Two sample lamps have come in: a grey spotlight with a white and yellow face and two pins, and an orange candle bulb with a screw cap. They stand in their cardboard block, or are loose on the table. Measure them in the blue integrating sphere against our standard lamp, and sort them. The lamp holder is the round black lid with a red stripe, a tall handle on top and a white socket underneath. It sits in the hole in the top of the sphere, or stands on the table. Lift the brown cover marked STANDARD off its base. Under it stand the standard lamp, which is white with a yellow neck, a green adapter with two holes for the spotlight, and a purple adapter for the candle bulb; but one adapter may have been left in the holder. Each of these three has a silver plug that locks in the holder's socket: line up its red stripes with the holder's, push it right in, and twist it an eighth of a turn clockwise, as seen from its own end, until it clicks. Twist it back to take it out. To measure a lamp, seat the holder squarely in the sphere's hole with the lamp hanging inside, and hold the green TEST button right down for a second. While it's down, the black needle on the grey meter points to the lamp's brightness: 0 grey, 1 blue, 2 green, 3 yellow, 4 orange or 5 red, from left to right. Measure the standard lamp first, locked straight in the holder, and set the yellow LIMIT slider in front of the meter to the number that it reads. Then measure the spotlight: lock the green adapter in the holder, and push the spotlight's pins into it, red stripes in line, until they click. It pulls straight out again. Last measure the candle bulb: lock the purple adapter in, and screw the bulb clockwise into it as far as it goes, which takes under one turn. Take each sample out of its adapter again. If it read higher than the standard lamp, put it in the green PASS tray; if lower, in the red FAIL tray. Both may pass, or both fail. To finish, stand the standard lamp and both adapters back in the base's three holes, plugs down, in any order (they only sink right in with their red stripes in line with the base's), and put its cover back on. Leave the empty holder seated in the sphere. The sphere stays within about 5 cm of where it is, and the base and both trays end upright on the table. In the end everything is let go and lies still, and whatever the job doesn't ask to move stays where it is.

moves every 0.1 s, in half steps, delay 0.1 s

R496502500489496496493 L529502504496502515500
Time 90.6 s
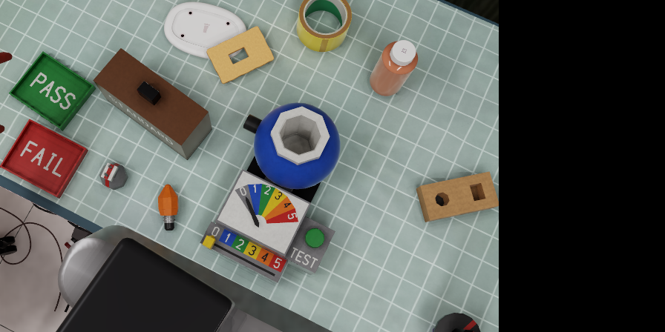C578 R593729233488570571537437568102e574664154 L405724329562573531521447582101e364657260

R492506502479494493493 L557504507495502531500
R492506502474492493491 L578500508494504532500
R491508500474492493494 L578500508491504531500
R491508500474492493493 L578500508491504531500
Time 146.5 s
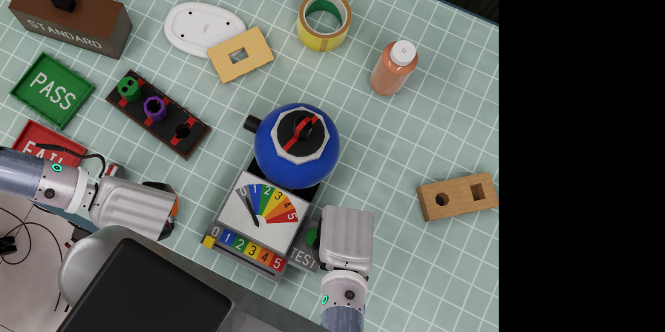C578 R529746273460591511526499597000e571664206 L462734281500600499592500461044e387634279

R498542496
R499528498
R497522499
R498518501
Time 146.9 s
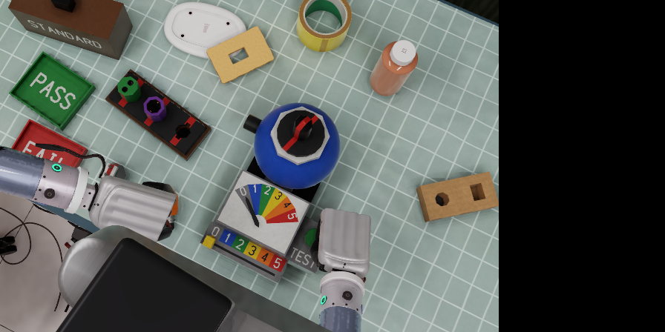C578 R529754273460591512526499597000e570670205 L462734281500600499592500461044e387634279

R497518499
R500516500
R500516500
R500512500
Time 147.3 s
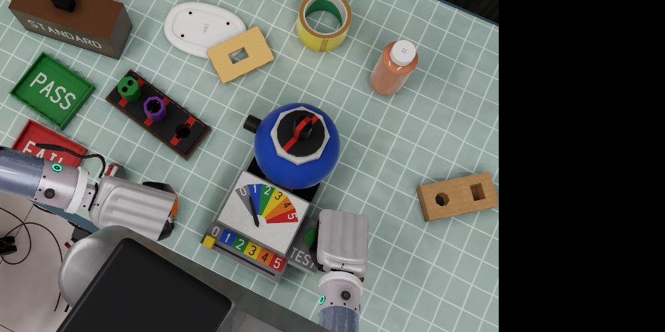C578 R529757273460591512526499597000e569672205 L462734281500600499592500461043e387634279

R499508498
R499508498
R500508500
R500508500
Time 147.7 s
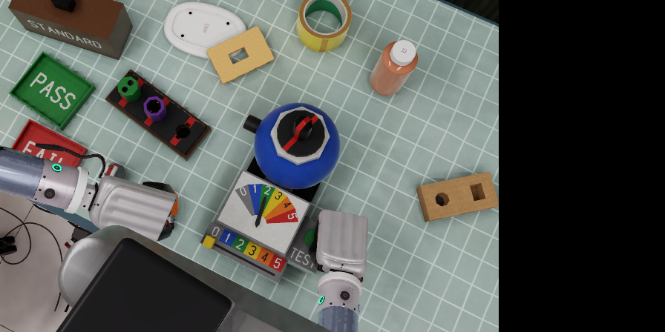C578 R529758273460591512526499597000e569674205 L462734281500600499592500461043e387634279

R499506498
hold
hold
hold
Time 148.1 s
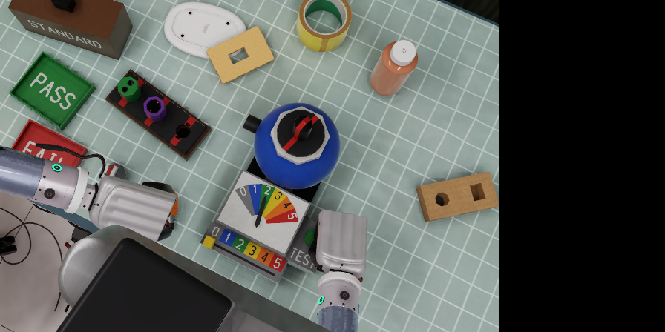C578 R529759273460591512526499597000e569674205 L462734281500600499592500461043e387634279

hold
hold
hold
hold
hold
hold
hold
hold
hold
hold
R500502500
R500504500
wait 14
R500472500 L513510496
R500442500 L527518491
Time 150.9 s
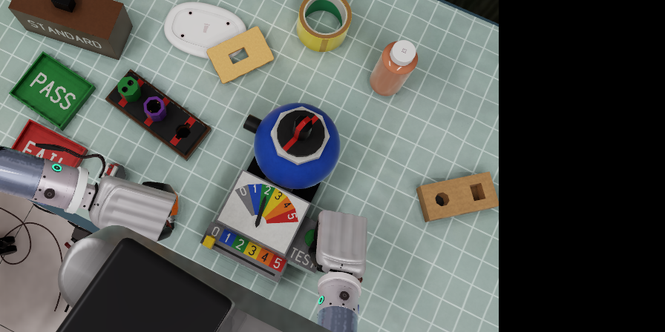C578 R529758273460591511526499597000e569673205 L463734281500600500592500461043e387635279

R501424506 L534518488
R503422523504498494514 L534518488
R499424534504496489508 L534518488
R495426540504496489500 L533518486
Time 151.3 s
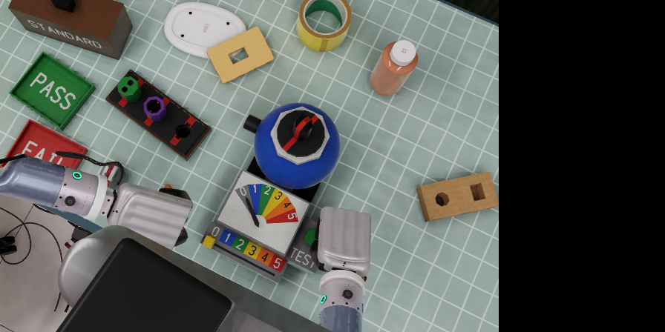C578 R529746273462592509525500597003e570663208 L469738279499600500592500461043e389639282

R493436548503492487511 L533518486
R492444560501490484511 L533520486
R488446566501490484507 L534518488
R486446567502490486515 L534518488
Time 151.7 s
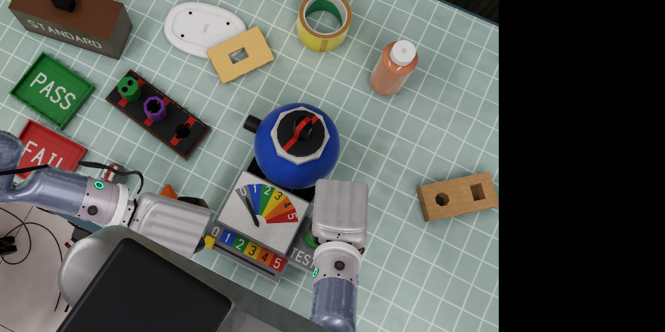C578 R527736282471595506519499598011e565651215 L475742276500600500592500461043e391645284

R487446564501488484515 L532518488
R487446564503488483509 L532520488
R484446566504490485515 L527524491
R484446566501490484515 L523530493
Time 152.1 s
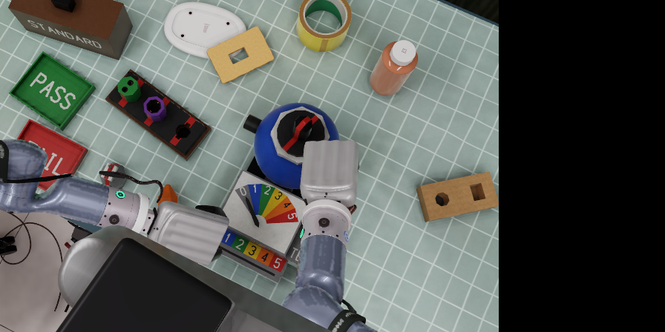C578 R525726295484599503510498600027e556641222 L482747274500600499592500460043e394653286

R485446563501490484509 L520532495
R485448563502490486515 L513534496
R485450563501488484514 L504536500
R485450559502490486508 L500538500
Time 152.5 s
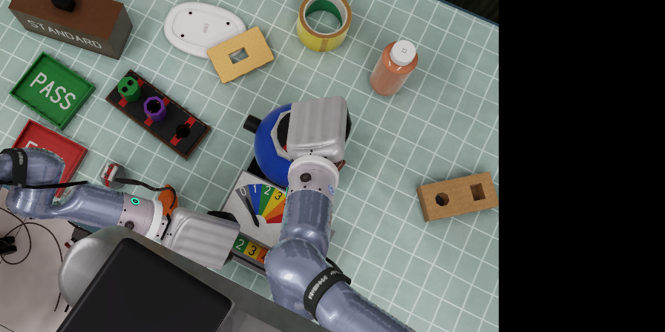C578 R524717307497600501502499600042e548635226 L485753273500600499592500461043e396659286

R486466538502494495505 L499524498
R490502521501498497507 L499512498
R496530511501498497506 L500508500
R494532510501498497505 L498510501
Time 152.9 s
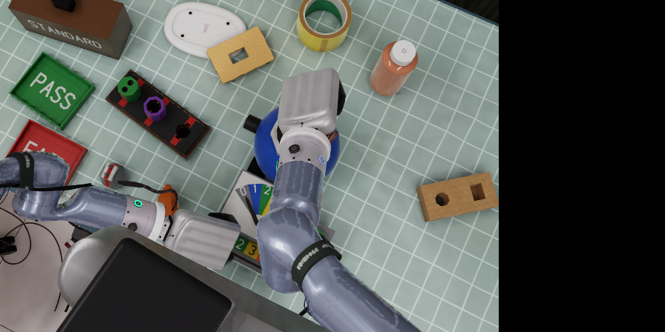C578 R522716312500600501499499600045e544634229 L485757273500600499592500461043e397663286

R498522510 L497510499
R500510509 L497506499
R501508506 L500506500
R498508505 L500506500
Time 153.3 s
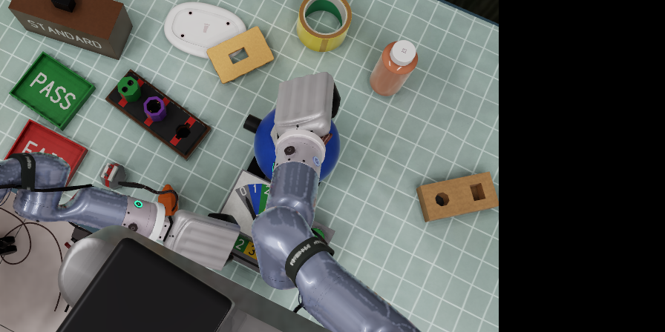C578 R521721313500600500498500600046e543638231 L485758273500600499592500461043e397664286

R500510504 L500508500
R503506505 L499506498
R502506504 L497506499
R500506504 L498508501
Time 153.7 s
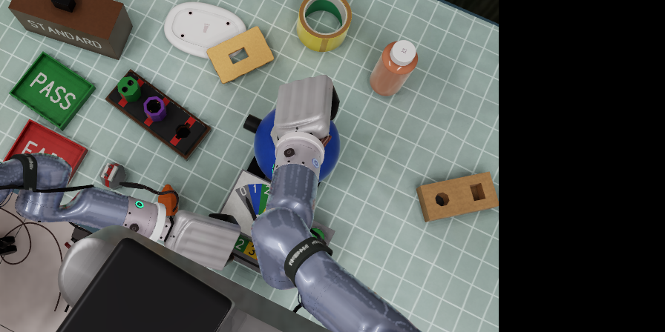C578 R521725313500600500498500600046e543640231 L485759273500600499592500461043e398665286

R500504504 L498506501
R501496506504498498460 L499502498503500501460
R501492506504498498460 L499500498502500499460
R500500500500500500500 L500500500500500500489
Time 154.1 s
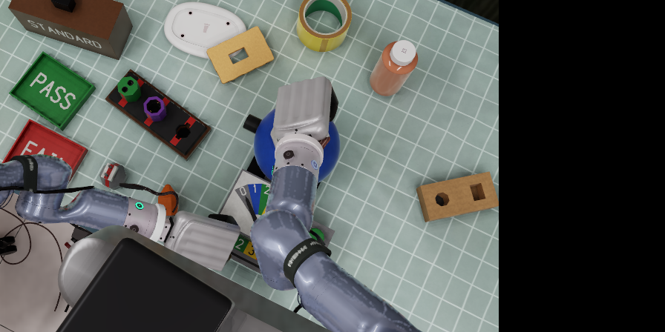C578 R521726313501600501498499600027e543642232 L485760273500600500592500460015e398665286

R500500500500500500504 L500500500500500500489
L500500500500500500489
hold
R500498500500500500476
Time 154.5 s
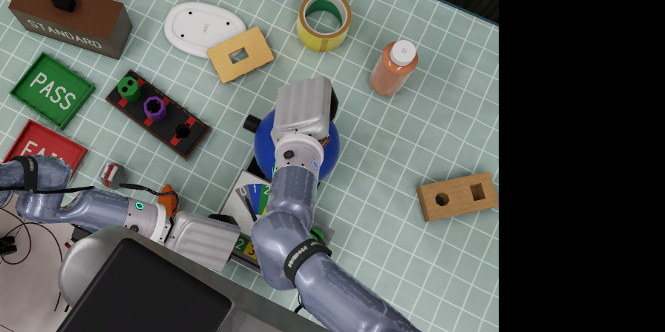C578 R521726313501600501497499600025e543642232 L485760273500600500592500460015e398666286

R500498500500500500476
R500498500500500500479
R500498500500500500479
R500498500500500500479
L507500496
L513500494
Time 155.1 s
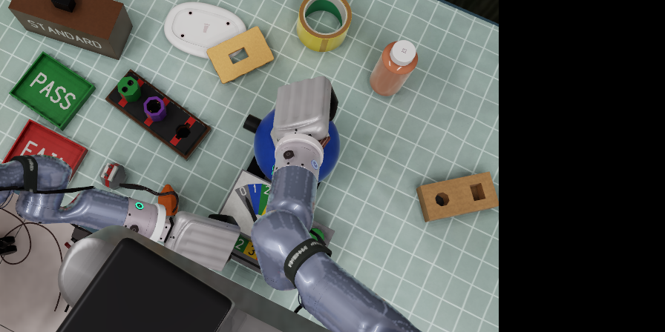C578 R521726313501600501497499600025e543642232 L485760273500600500592500460015e398666286

L516500492
L518500491
L518500491
L517500489
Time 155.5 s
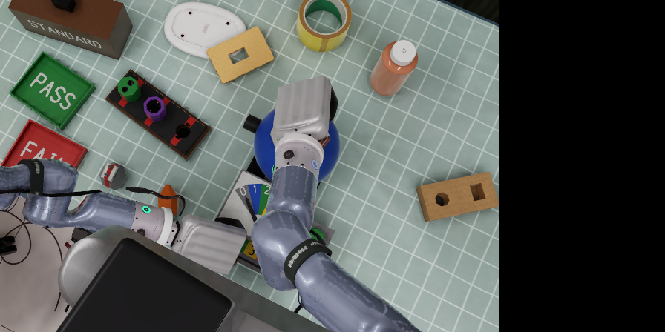C578 R521726313501600501497499600025e543642232 L488760271500600500592500460015e399667286

L515500490
L515498490
L517498489
L519498488
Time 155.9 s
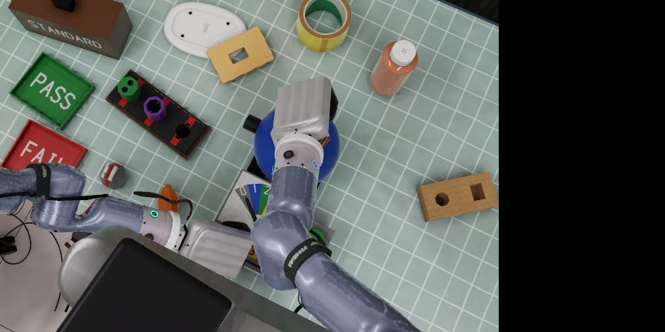C578 R521726313501600501497499600025e543642232 L491760270500600501592500461015e400669285

L517498489
L515498490
L513498491
L513498491
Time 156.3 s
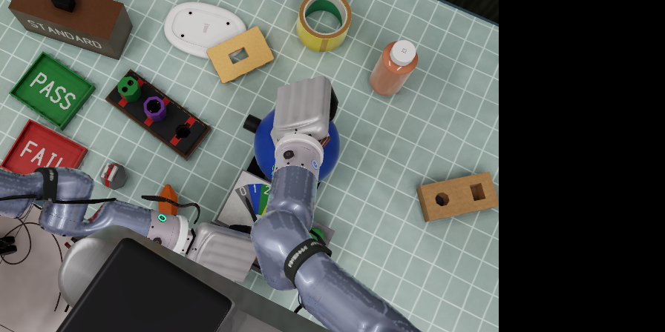C578 R521726313501600501497499600025e543642232 L493760269500600501592501461015e401671285

L513498491
L512498492
L508498494
L504498496
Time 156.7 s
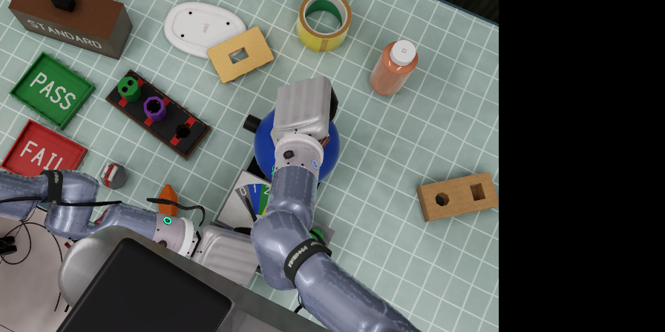C578 R521726313501600501497499600025e543642232 L495760268500600501592501461015e401672285

L503498496
L503498496
L503498496
L503498496
L503498496
hold
L501498497498500501518
L501498497498500501518
L502498499499500498512
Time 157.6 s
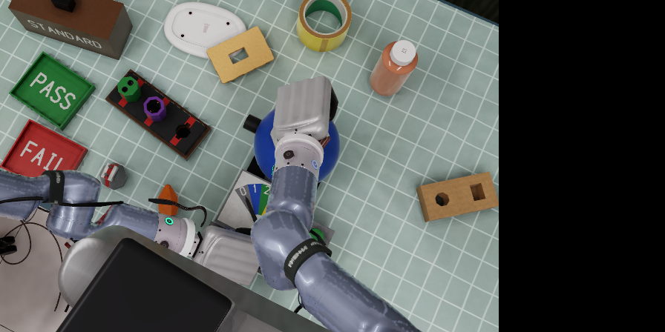C578 R521726313501600501497499600025e543642232 L496760267500600500592500460019e402672285

L496504506
L496506506
L497504504
hold
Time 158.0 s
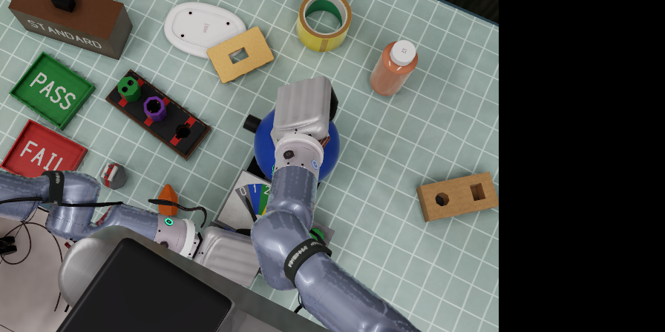C578 R521726313501600501497499600025e543641231 L496760267500600500592500461023e401671285

R500476500 L499460503
R500452500 L499418503498498501500
R499424503 L492412515488490495500
R497404508 L480432528480484492500
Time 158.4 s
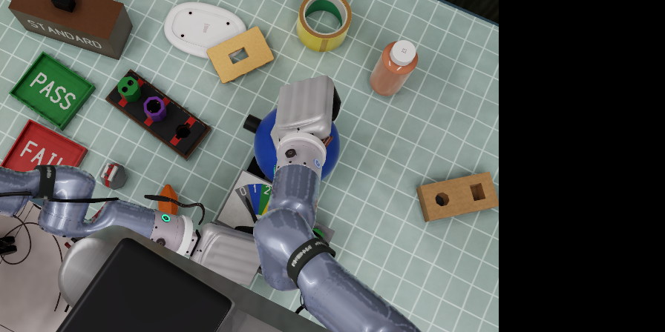C578 R522721312501600499497501600025e543637230 L495750267500600497593498462023e399665286

R495404509 L475460535479482493500
R495412507 L477472529480484492500
R494432505 L482484522486488494500
R495430507 L482486522484488495500
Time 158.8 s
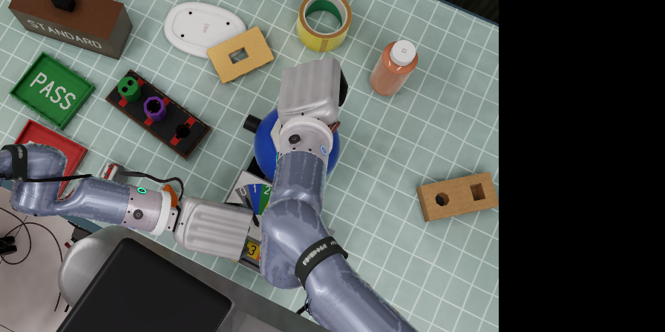C578 R522705312501600499497501600025e543627226 L491742272507598482596489474023e396656286

R496424504502502504490 L479482526480484492500
R495430507504502504490 L482486527486488494500
R496456497502510517490 L481484525483486493500
R499474485498516528490 L478478529479482493500
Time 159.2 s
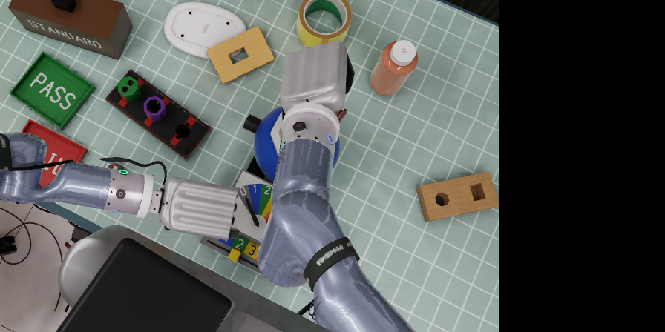C578 R521694312496600499500501600025e543621222 L488738277515594469597480487024e393653285

R505486482497520530490 L472478534476480492505
R505494482495520531490 L472476534475480490505
R504500480495520531490 L476478532475480490506
R505498482498520532490 L480476532476480492505
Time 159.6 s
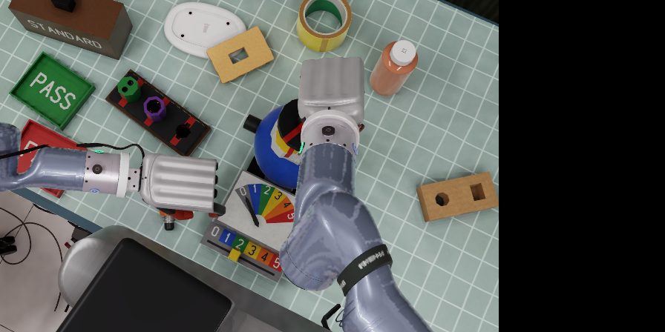C578 R522694308476597497513507599025e547620218 L483733282524586456597474503026e390652284

R502498481497518530490 L481476529476480492507
R502498481495518531490 L481476529477478489506
R501498484495518531490 L485478528475478490507
R503500483495520531490 L486478527475480490506
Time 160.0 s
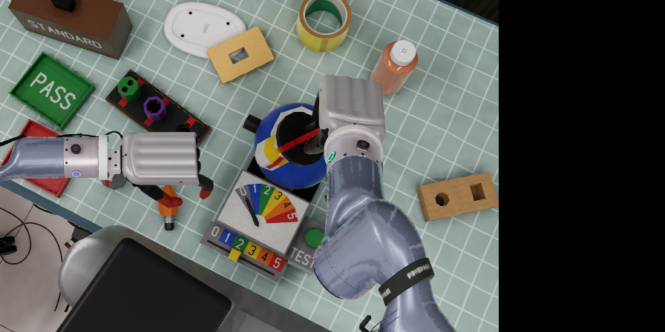C578 R523696302451587498525516595025e553621214 L479728288539573444592470525031e387653282

R502500481497520530490 L490476525476480492507
R502500481497518530490 L490476525476480492506
R503498483497518530490 L495476521475480490507
R503498483496520533490 L495476521475480490506
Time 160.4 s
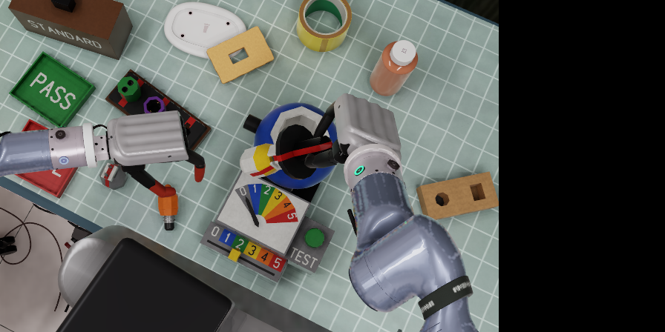C578 R524697298433574503534527590025e559623209 L478723293551559438586471543036e384653281

R503500483496518533490 L500474518473480491506
R503500483495520531490 L503474519475480490505
R503500483497520530490 L504474518475478490507
R502498481497518530490 L505476515475478490506
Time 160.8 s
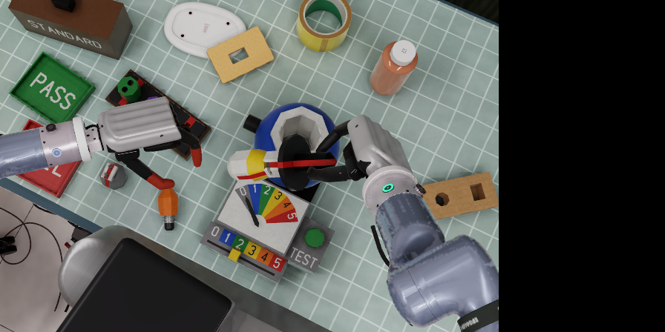C578 R524699293419557511539540583025e564626204 L478718296564543436576476560041e382653279

R504500480495518531490 L509474513473480491508
R503500483496520533490 L509474513473480491507
R503500483498520532490 L509474513475480490510
R503500483497520530490 L511474513473480491509
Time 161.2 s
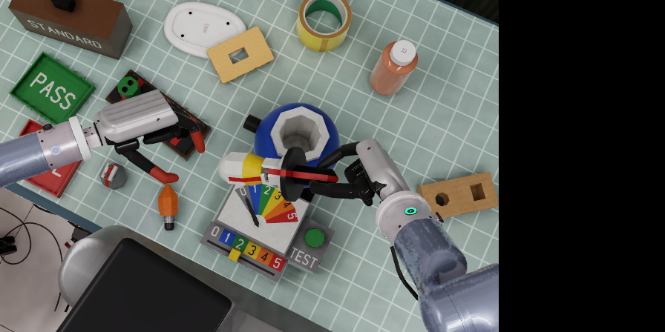C578 R525701289410540520540551576025e568629198 L480714299574528439566483573047e380652278

R503500483497520530490 L511474513473480491511
R502500481497518530490 L511474513475480490508
R504500480495518531490 L511474513472480489510
R503500483495520531490 L512474512472480489508
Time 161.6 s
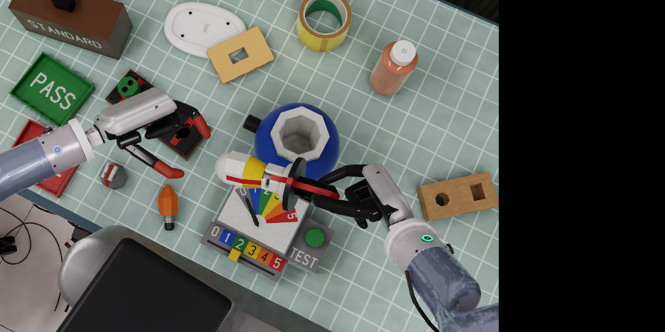C578 R526702284407518533536564568025e573634191 L482708302585510448553496585058e379652277

R501500488498514523490 L516482505483486493509
R501498493500508513490 L519488497489492496507
R499494498501506511490 L518492496494496496505
R500494500500504509490 L515492495495496498500
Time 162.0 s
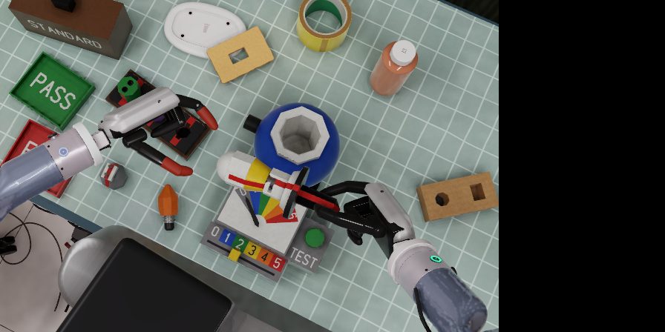C578 R526704282409508540533570563025e575637187 L485706302588503453547502588063e379652277

R500494500502504508490 L514494497495496498500
R500494500501506506490 L516490496496496496500
R499496498501504506490 L514492497496496497500
R500496500502502504490 L512494496
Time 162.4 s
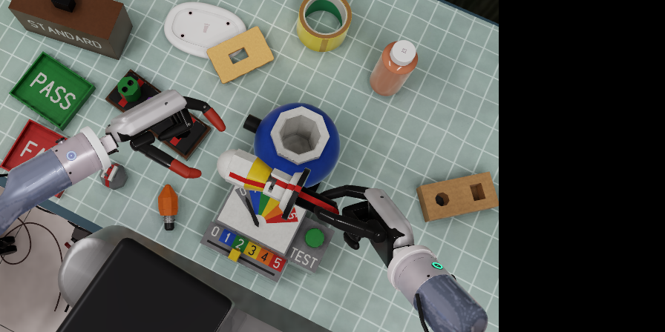C578 R526704280410502543531572561025e576639185 L488705301590501456544504590063e380653278

R501494502 L506496499
R500492504 L503496501
R500492504
R500492504
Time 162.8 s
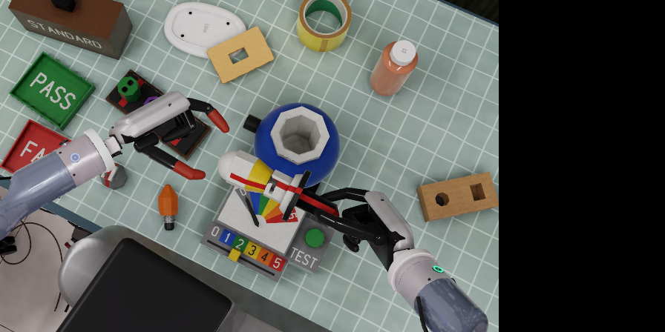C578 R527704280410501544531573561025e576639184 L489705301590500456544505590063e381653278

R500492504
R499494503
hold
hold
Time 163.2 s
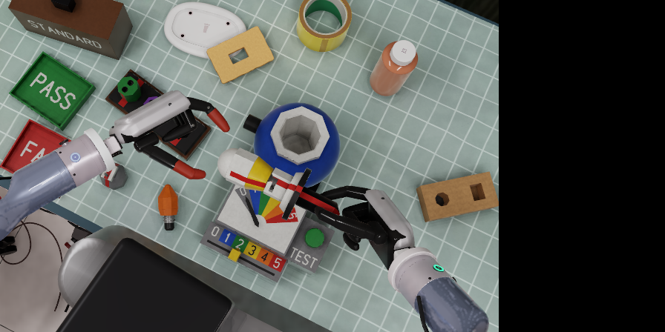C578 R526703281410501544531573561025e576639184 L489704301590500456544505590063e381654278

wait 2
L513502485502500495500
L524502472502498490500
L522504469498498492500
L520502481
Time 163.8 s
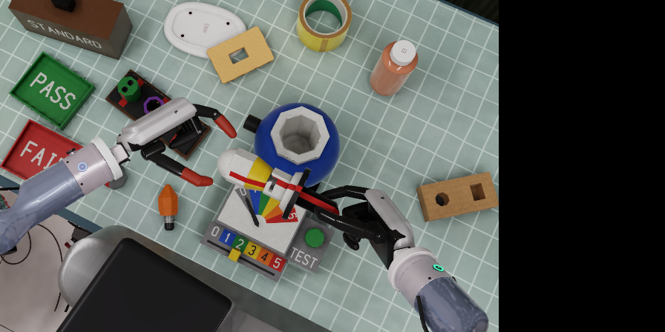C578 R526703281410501544531572562025e576639184 L492704297590497457543501590063e383658279

L521502488
L521500488
L512500492
L511500495
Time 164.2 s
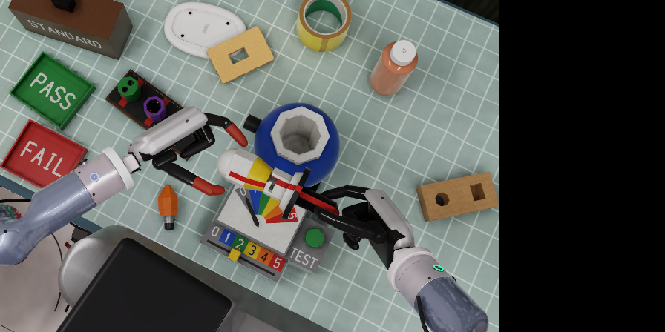C578 R526703281410501544531572562025e576639184 L496704295590497457543501590063e385661280

L513500494
L513498491
L514500493
L514500493
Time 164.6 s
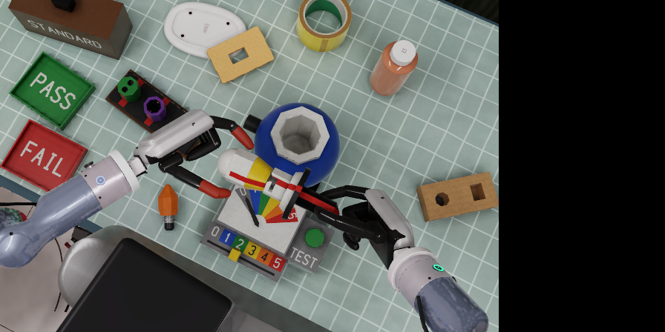C578 R526703281410501544531572562025e576639184 L498704294590497457543502590063e387663281

L508500494
L503500496499500498460
L502500499499500498460
L500500500500500500460
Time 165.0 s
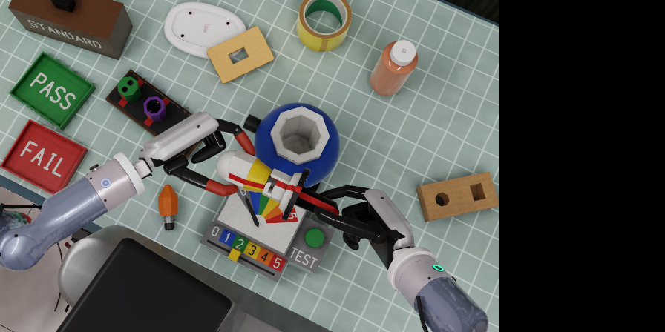C578 R526703281410501544531572562026e576639184 L499704294590496457543502590045e388663282

L500500500500500500460
L500500500500500500460
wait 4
L500500500486500507490
L500500500472500512490
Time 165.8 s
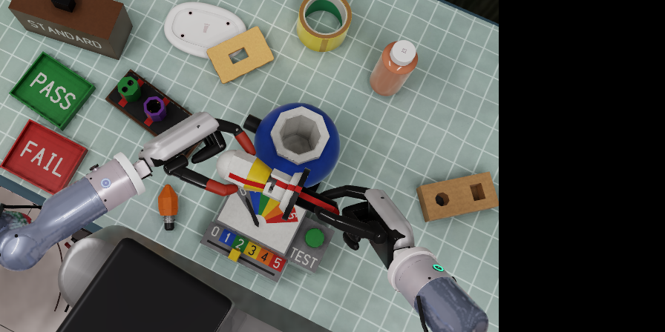C578 R526703281410501544531572562026e576639184 L499704294591496458543506590045e388660282

L499500498468500516490
L497500499468500516490
L497498499468502516490
L499498498468502516490
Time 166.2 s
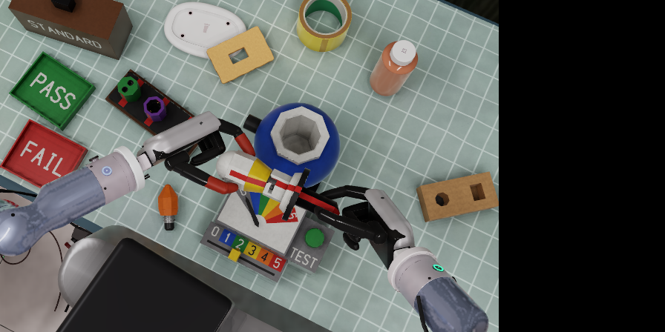C578 R526703281410501544531572562026e576639184 L499705294591495459541532586045e391646284

L500498500469500518490
L500500500469500518490
L499500498470502515490
L497500499470502515490
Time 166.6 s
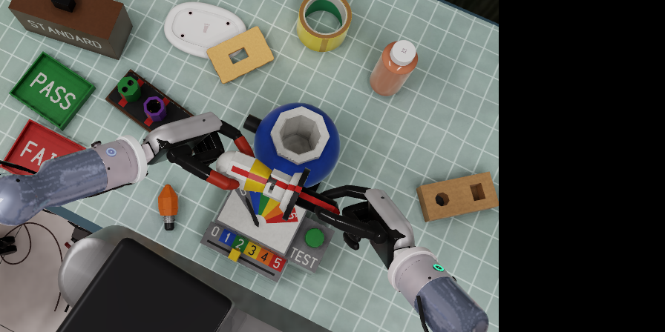C578 R526703281410501544531572562026e576639184 L499705294592496460535555575045e397630282

L497500499468502516490
L499500498468502516490
L494500501479502512490
L487500502492502506490
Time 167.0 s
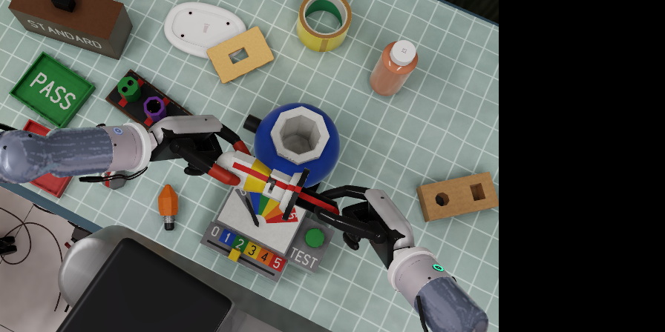C578 R526703281410501544531572562026e576639184 L499705293592496460530572563045e402621279

L488502504
L488502504
L488500504
L488500504
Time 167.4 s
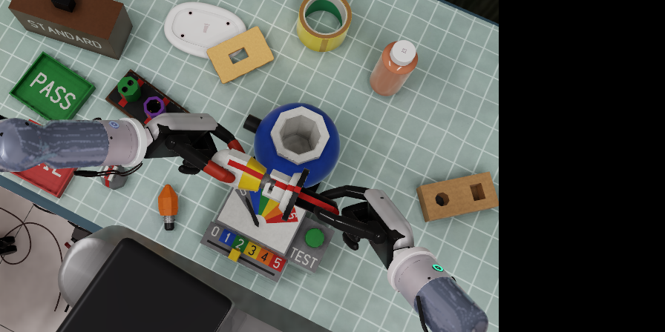C578 R526703281410501544531572562026e576639184 L497705294592497460529574561045e402620278

L488500504
L487500504
L488500504
L489500505
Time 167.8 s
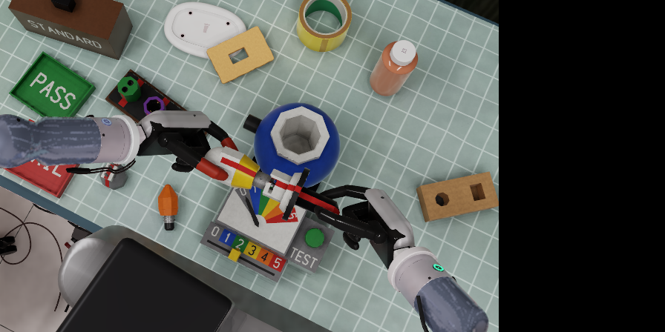C578 R526703281410501544531572562026e576639184 L495705295592497460529574561045e399620278

L488500508
L488498508
L493498504
hold
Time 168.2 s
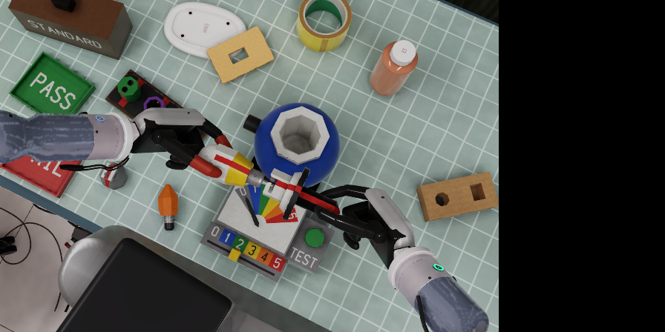C578 R526703281410501544531572562025e576639184 L493705296592497460529574561045e398620277

hold
hold
L486506512510508502490
L470510521519516506490
L475514526523518506490
